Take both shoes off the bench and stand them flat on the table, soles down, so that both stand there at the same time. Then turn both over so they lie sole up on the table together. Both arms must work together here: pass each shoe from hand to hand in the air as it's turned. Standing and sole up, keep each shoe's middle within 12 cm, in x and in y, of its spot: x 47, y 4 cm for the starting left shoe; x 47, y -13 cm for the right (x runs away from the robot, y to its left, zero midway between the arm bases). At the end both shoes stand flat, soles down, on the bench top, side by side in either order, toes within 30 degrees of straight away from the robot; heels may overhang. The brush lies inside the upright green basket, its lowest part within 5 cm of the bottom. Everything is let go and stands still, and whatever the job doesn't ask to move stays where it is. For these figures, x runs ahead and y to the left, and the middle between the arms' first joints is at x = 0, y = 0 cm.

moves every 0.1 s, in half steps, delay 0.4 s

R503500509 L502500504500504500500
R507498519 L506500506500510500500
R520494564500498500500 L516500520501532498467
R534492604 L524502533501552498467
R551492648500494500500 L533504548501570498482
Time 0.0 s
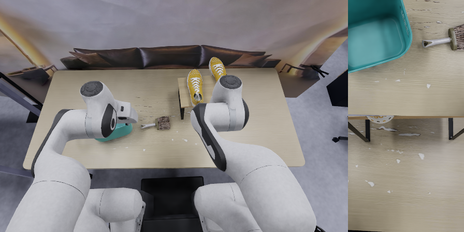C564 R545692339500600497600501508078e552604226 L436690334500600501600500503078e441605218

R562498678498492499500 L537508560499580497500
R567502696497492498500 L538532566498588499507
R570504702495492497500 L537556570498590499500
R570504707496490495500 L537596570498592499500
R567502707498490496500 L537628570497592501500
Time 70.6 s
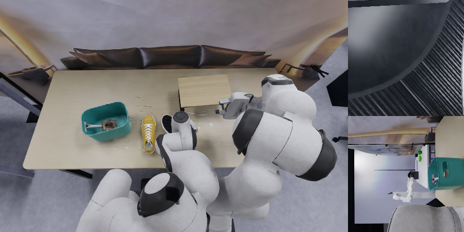C564 R549688355400499495499600500078e563604285 L508754334503600493585502553067e502627247

L501516503
L501514503
L501514503
L497510498
L493508493
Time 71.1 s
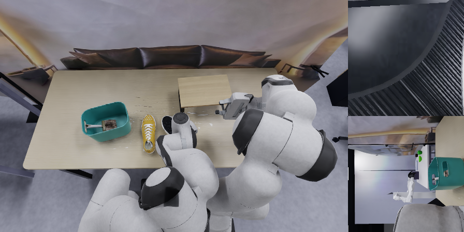C564 R549688355400499496499600500078e563604285 L508757334503600492585502553067e502627250

L492504494
L492504494
L492502494
L492502494
L492502494
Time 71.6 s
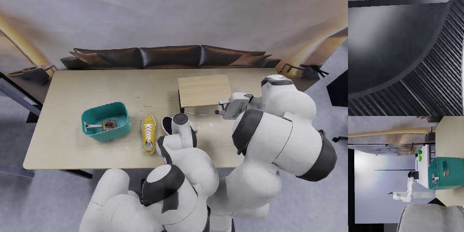C564 R549688355400499495499600500078e563604285 L509758333503600492585501553067e502628252

L492502494
L492502494
L495500497
hold
hold
hold
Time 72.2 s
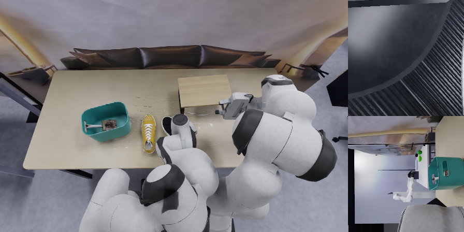C564 R549688355400499495499600500078e563604285 L508759333504600493585501553067e502628252

L500500500
hold
L498502499499500502514
L498502499499500502512
L498502499501500503512
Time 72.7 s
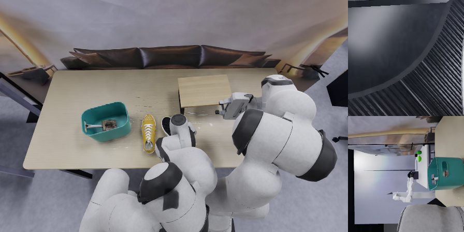C564 R549688355400499496499600500078e563604285 L508758333505600493585500552067e501626253

L498502499499500502505
hold
hold
hold
hold
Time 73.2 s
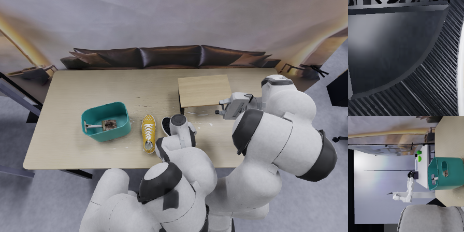C564 R549688355400499496499600500078e563604285 L508758333505600493585499552079e501626253

hold
L498502496
L494502494
L496500495
L496498495
L498470499
L497442501
L496392502
L494354501
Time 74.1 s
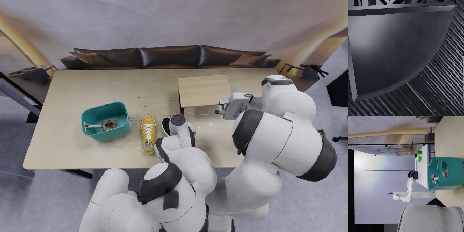C564 R549688355400499496499600500078e563604285 L507758333505600493585500552077e501626252

L466360497499506494500
L437386490497512493500
L387436485498526496500e407434489
L350474487498536499500
L328496492500546500500
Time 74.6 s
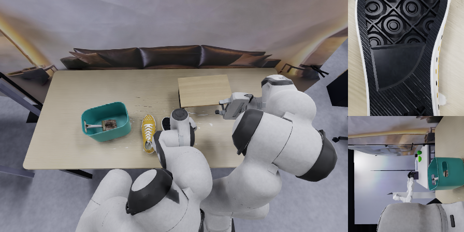C564 R549688355400499496499600500078e563604285 L506744336501600495587501550077e495620248

L319504498504550501500
L346512501506546499500
L375522501506540499500
L428522500504528498500
L466520501502518497500
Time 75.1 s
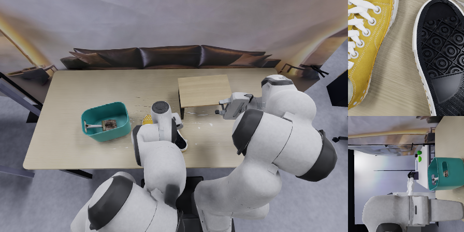C564 R549688355400499496499600500078e563604285 L482732337500600496594501534077e481610245

L491512503501510496500
L499506504502508497500
L501502506
L498502506
L498502506
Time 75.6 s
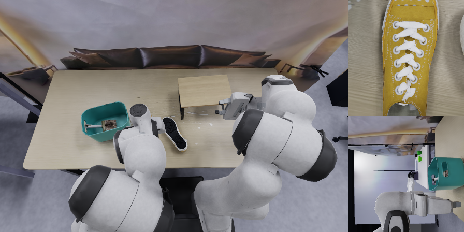C564 R549688355400499496499600500078e563604285 L463735336499600498599501516077e474606252

L498502506
L498502503
hold
hold
hold
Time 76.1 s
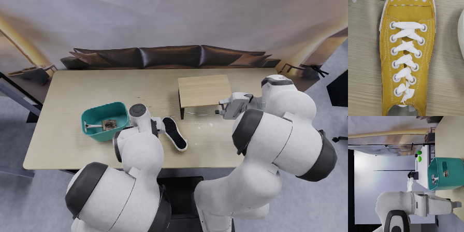C564 R549688355400499496499600500078e563604285 L463735337500600499599500514077e473605253

hold
hold
hold
L499510509500504500500
L497520519500508500500
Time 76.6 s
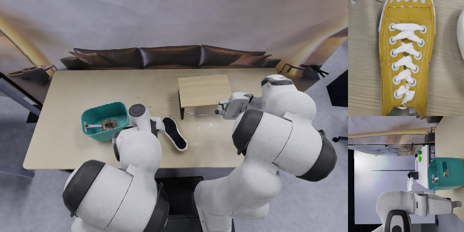C564 R549688355400499496499600500078e563604285 L463736337501600499599499513077e471605255

L497552522500508500500
L502578523498506496500
L507590519499502494500e514530620
L509594515498502492500e541546609
L508578513500500493500e550546584
L506566506e554544560
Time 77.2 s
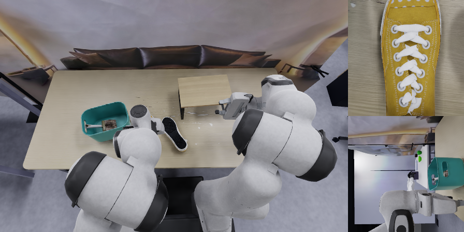C564 R549688355400499496499600500078e563604285 L461740338497600499600503509077e471605260

L499546504
L498528506
L500516507
L498510506
L499510504
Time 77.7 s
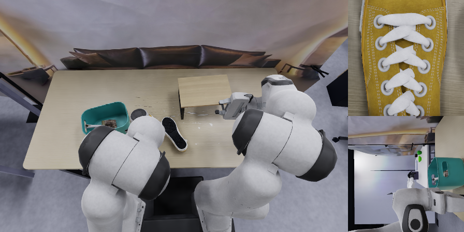C564 R549688355400499496499600500078e563604285 L462751340502600499600498507077e472609275

L498508503
L499508502
L499504502
hold
hold
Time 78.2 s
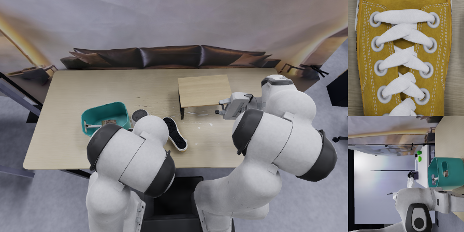C564 R549688355400499496499600500078e563604285 L462753340501600500600499507077e475611277

L502500497
L502500497
hold
L501504498
L501510498
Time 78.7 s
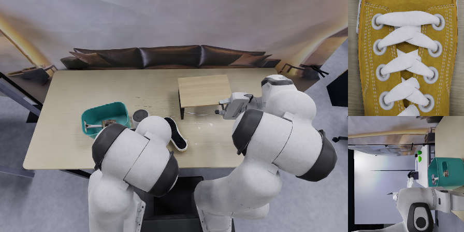C564 R549688355400499496499600500078e563604285 L462754341499600500600501508077e477612277

L499520497
L498530496
L497528498
L496524499
L496514502
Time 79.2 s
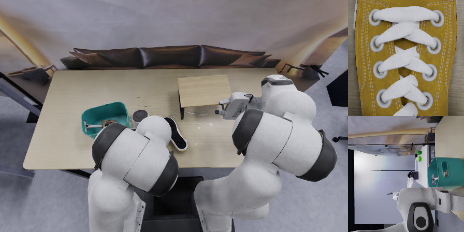C564 R549688355400499496499600500078e563604285 L462755340501600499600499508077e477612278

L497508505
L497502505
L498500503
hold
hold
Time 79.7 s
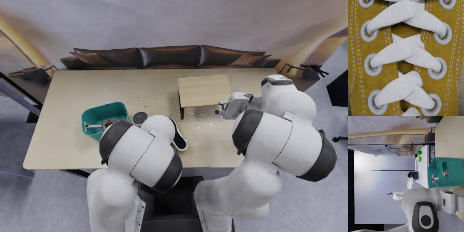C564 R549688355400499496499600500078e563604285 L462759339501600498600499508077e480615280

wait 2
L498500503501500503460
L498500503501500503460
L499500502501500503460
L499500502501500503460
L499500502501500503460
hold
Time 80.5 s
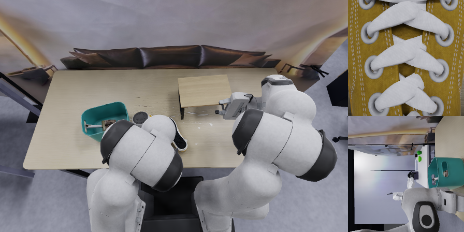C564 R549688355400499496499600500078e563604285 L462759339501600498600499508070e480615281

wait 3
R489500498 L499488502
R479500496 L498474499
R436500489 L500452478
R393500480 L503432456501498498490
R348498469 L514400432500498481490
R320494460498498499500 L527378415501496462490
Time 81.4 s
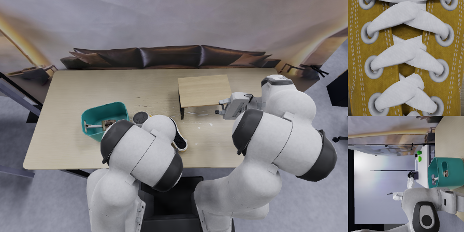C564 R549688355400499496499600500078e563604285 L462759340500600498600500507070e479614280

R310490454 L542370429500496435490e377422335
R311488452 L553368442496498411490e406446337
R323488452 L566360465495502391490e424460354
R335490453 L579342492500504373490e431470375
R375490461499502497500 L590322519507506359490e427472404
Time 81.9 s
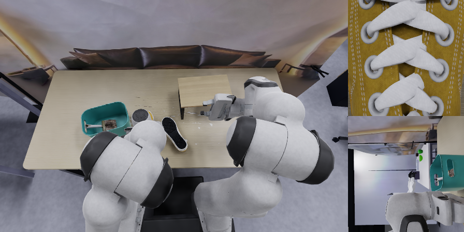C564 R527689354400498495498600499078e558602280 L460747339497600503600503507070e473608270

R413492469 L596306540512508347490e420474433
R457492481 L600296556518508342490e411476468
R485492490 L592298563520506346490e403480505
R499492494 L573314563519504359490e400484542
R499492494 L551350553513502379490
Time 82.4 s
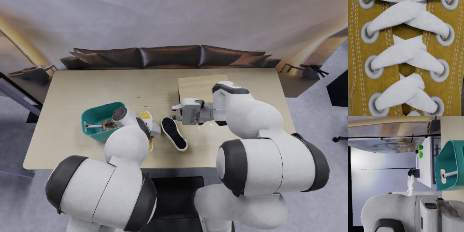C564 R495689347400499495499600498078e552599271 L462735335529596499595471511070e463602257

R499492494 L543386543506504393490
R499492494 L541404539501506397490
R499494494 L534428532499506415490
R499496497 L525446528497504431490
L512470518496502452490
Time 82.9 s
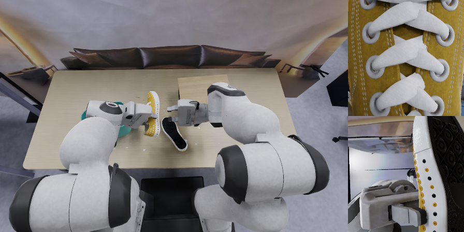C564 R492689346400500495500600497078e551599269 L475701346589546506546411501070e452599255

L507486507495502468490
L504494501494502477490
L503498495495502482490
L503498492494502484490
L503498492496502485490
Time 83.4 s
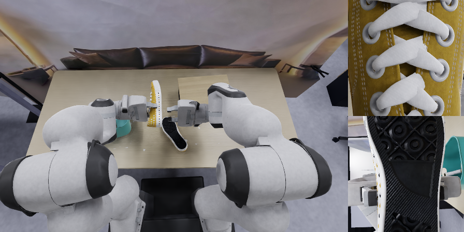C564 R491688345400500496500600498078e551599267 L480688352600508505508400498070e442599265

L502502494496502488490
L502504497496502492490
L502504497
L504502498
hold
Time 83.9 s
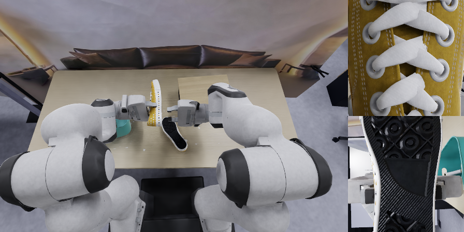C564 R492688345400500496500600498078e551599267 L480687352600502504502400499070e440600268

L503496499
L500496500
hold
hold
hold
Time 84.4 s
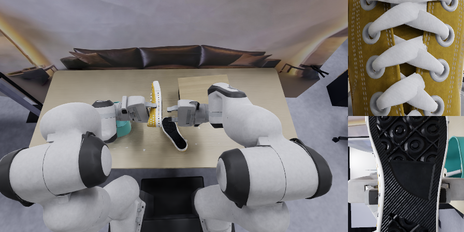C564 R492688345400500496500600498078e551599267 L480688351600499504499400501070e438600270

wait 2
R488500492498500499500
R478498483497502498500
R451498480
R427496476
R421494479
R424492481
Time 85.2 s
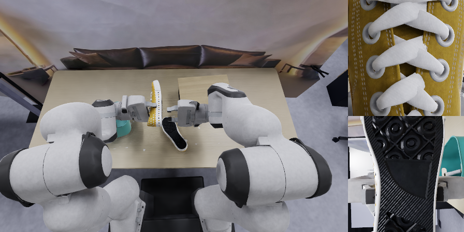C564 R491688345400500496500600498078e551599267 L480688352600499503499400500070e438600270

R445492485
R463492490
R480492494
R489492498
R494492498
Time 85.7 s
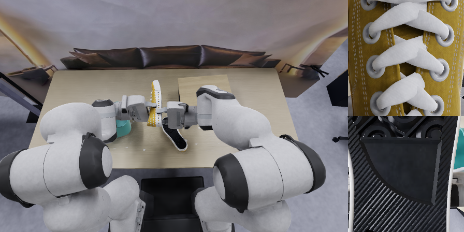C564 R479689343400500496500600496078e549599267 L480688351600500504500400500070e438600269

R496492499
R497492498
R497492498
R497492498
R498492499
R500494500
R503496499
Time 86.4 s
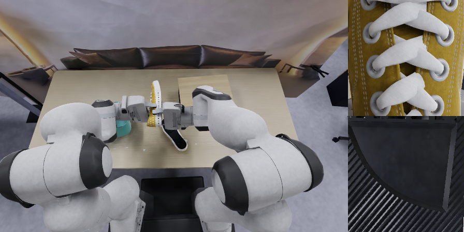C564 R476689342400500497500600496078e548599267 L480688351600500504500400501070e438600269

R504498501
hold
R503502499499500502460
R501502498499500502460
R501504498499500502460
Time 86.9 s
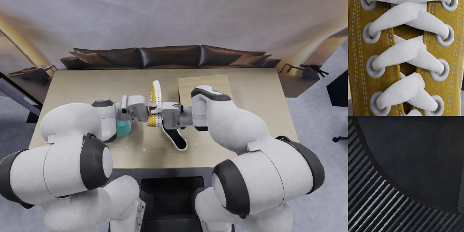C564 R475688342400501496501600497078e548599265 L480688351600500503500400501070e439600269

R501504498499500502460
R501504498499500502460
R501504498
R501504498
hold
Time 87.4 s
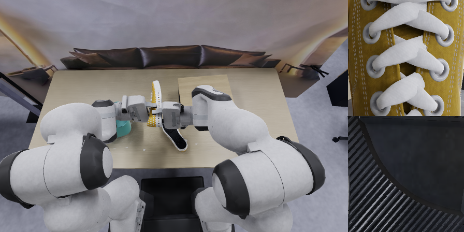C564 R475687343400501497501600497067e548599265 L480688351600500503500400501070e439600269

hold
L501498503501500498514
L501498503501500498509
L501498503501500498509
L499500504501500498506
L497502505
L497502505
L497502505
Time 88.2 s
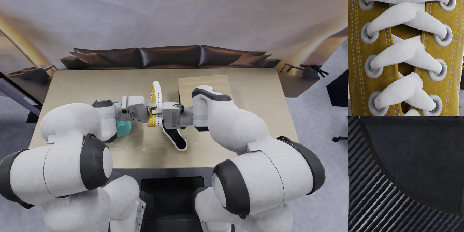C564 R475688342400500497501600496067e548599265 L480688351600500503500400501076e439600269

L497502505
L497502505
L497502505
L499502504
L494502501
L491502499
L454502496
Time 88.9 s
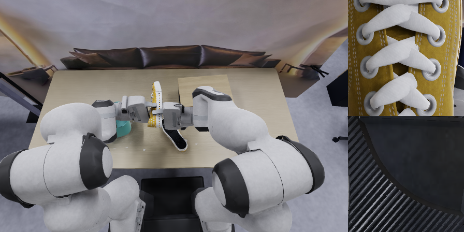C564 R476688342400499497500600495067e548599266 L480688351600499503499400501078e438600269

L419502492
R498500499502498497490 L385502486499500512500
L367506479498500521500
R495496497502496482490 L377510472496502543500
R490496493504496469490 L393508463494502563500
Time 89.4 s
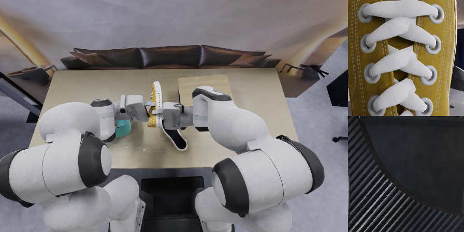C564 R475688342400499497499600496067e548599266 L477688352600499504499400500078e437600270

R482492488504494447490 L408504458492502581500
R477484480503492430490 L416502457492500593500
R473480475504492421490 L415498454493498598500
R474476473506494415490 L412498452493496598500
R476508475507496413490 L408502451494494599500
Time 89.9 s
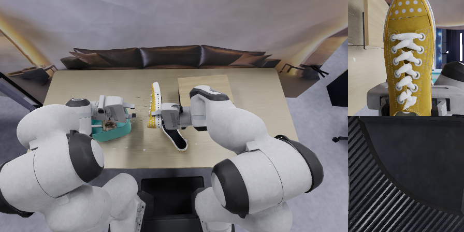C564 R475691342401509495509600498067e548599264 L452689349598517504518402500078e436600266

R479544477507498413490 L408506451494494599500
R481598478506498415490 L406510450495492598500e603526412
R481642482504500414490 L407512448495492598500e602532419
R477672487504500414490 L407536448497494596500
R474680495502500417490 L409560449498494594500
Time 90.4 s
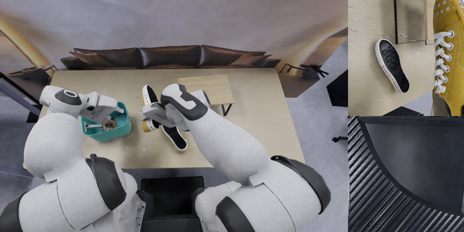C564 R469693338419558489557582505067e547598253 L434689344574567501567426501078e451599252

R473638504500502442490 L439556458500494569500
R471622512500504452490 L452564461500494555500
R476594518502506465490 L470544469500494536500
R477600516502506461490 L464552471501496539500
R478590512503508466490 L474538478500496529500
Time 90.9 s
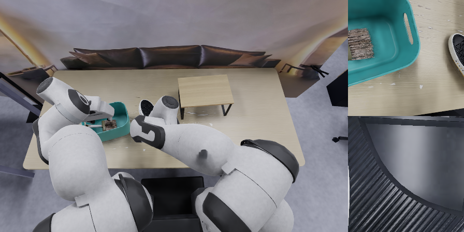C564 R467719332464593490592537514067e539599262 L416693338526596499596474503078e464602244

R480608508504508469490 L482528481502496523500
R481624507504508472490 L489516483502496516500
R486614507503510481490 L493508486501496513500
R489596509502510489490 L494506487502494511500
R491566513502510497490 L496504488502494511500
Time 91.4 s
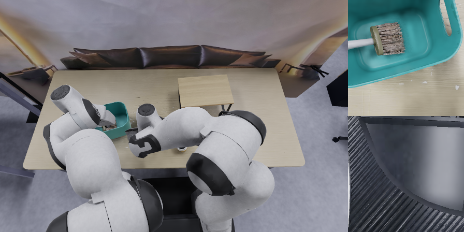C564 R464737332491599491598511518067e531605282 L410701335506600498600494503078e468604244

R496542517503510499490 L496504488502496511500
R497524515504510501490 L496504488502496511500
R498518513504510501490 L498504489502496508500
R499514509504510501490 L499502490501498506500
R499514509504510501490 L501500496
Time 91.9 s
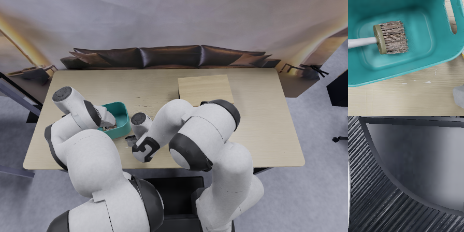C564 R462755331501600491598500519067e521614295 L409702334504600498600496503078e469604244

R504514505504508501490
R509514501503508499490 L503500502
R509512501503508499490 L504502505
R510512499503508499490 L502502504
R510510499503508499490 L502502504
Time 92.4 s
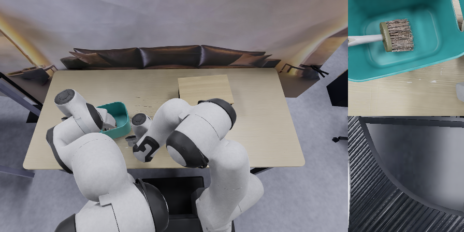C564 R462758332501600491598501518067e520616297 L408703332500600499600500505078e471605242

R510510499502508501490
R509510501502508501490
R509510501502508501490
R510510499501508498490
R512508501501508498490
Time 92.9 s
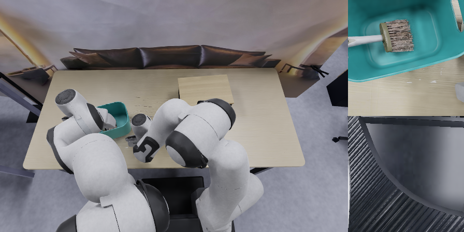C564 R462758332501600492598501518067e519616297 L409703333500600499600501505078e472605242

R510508499501506498490
R510508499
R506506499
R503504499 L499496502
R500502500498502499514
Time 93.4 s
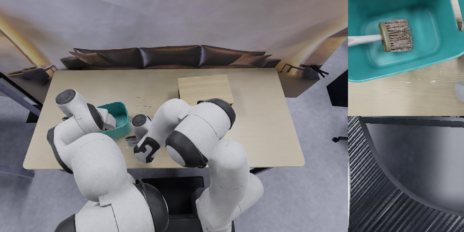C564 R461758332500600493599501516067e519616297 L409703333500600499600500505078e471605242

R500502500498502499512
R501502498498502499512
R502500497498502499505
R501496496
R498492496
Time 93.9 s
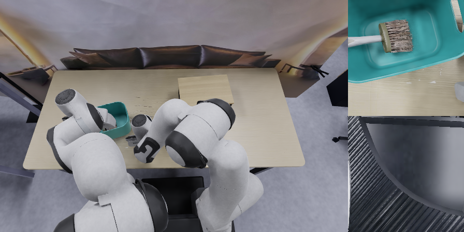C564 R462758332500600493599501515070e519616297 L409703333500600499600500505078e471605242

R497464498
R497436498
R500382500
R503334499499500502500
R534296503498498518500 L511486498500498500500
R565280507498498532500 L522472500
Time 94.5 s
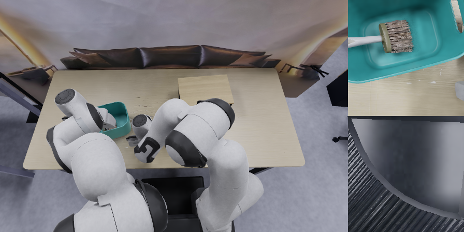C564 R462759332501600493599500514078e520615296 L409703333500600499600500505078e471605242

R612288509497498548500 L566462498498490499500
R610340501501496542500 L563466496497490501500
R628342498501496553500 L595462494499486502500
R638338498500498565500 L630474492499480502500
R649320503499498581500 L663484493500474500500
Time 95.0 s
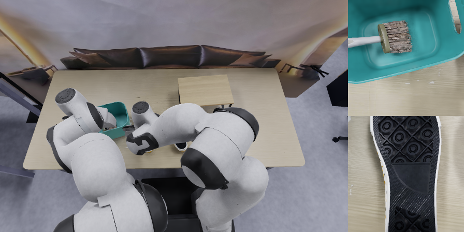C564 R463733336490599491599511510078e531605281 L410702333501600499600499505078e471605241

R658336508501500589500 L683492491499472502500
R655360504504500596500 L690498489499470502500
R648408502504500599500 L687530489499470502500
R641444504504500599500 L684560490499470502500
R635466513505500597500 L680610492497468501500e508502506
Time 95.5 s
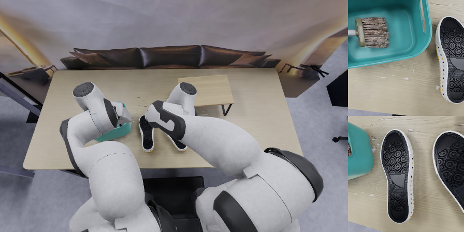C564 R488705343456589490589545504078e548598255 L431697334502600496599498516078e476610232

R635476524507502598500 L678648495497468501500e501480553
R632480537508502596500 L678676500497468498500
R633482549509504592500 L681688502494468494500
R606486553509502573500 L670670507495470489500
R578492552510502557500 L663644514494470487500
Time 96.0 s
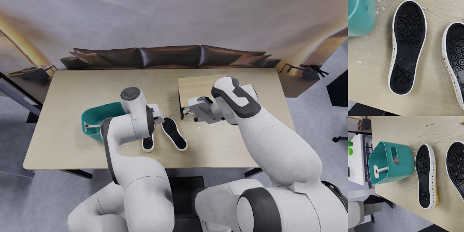C564 R519691344414551492551586498078e559599249 L467706333501600495595501532078e481616224

R538492544512498537500 L623598517496474485500
R510488533515498524500 L583562516498480489500
R495480526515498517500 L538534515500486493500
R492472519517498514500 L508522510502490497500
R492468516517500514500 L494518506503492499500
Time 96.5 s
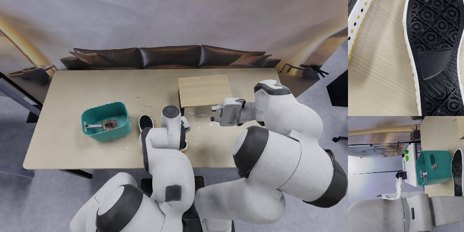C564 R542690347400508497508599493078e561600273 L498736331500600493589503546078e485613240

R490468515517500514500 L488516504502494501500
R492476512512500510500 L489516502
R493486507508500506500 L489516502
R496496502 L489514502
L489512502
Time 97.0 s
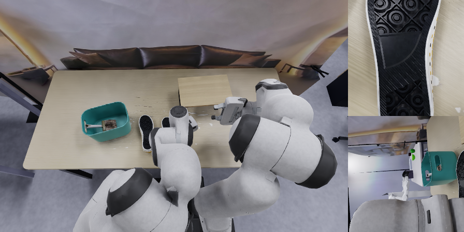C564 R544691350400503496503600495078e560602281 L507740333505600492586500550078e488614248

L490508501
L493506500
L496502499
hold
hold
